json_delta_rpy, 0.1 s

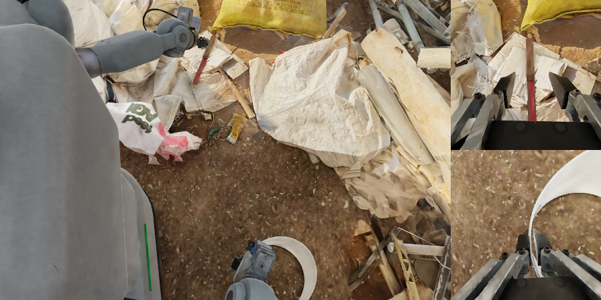R 293 -34 75, 15 42 -90, 82 -56 -13, 7. L 295 753 142, 33 62 -71, 88 -48 0, 50. Camera 196 -173 1008, 10 46 -88, 98 -21 0

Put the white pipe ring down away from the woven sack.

{"right": {"position": {"x": -0.2, "y": -0.4, "z": -0.4}, "grip": 0.45}, "left": {"grip": 0.50}}
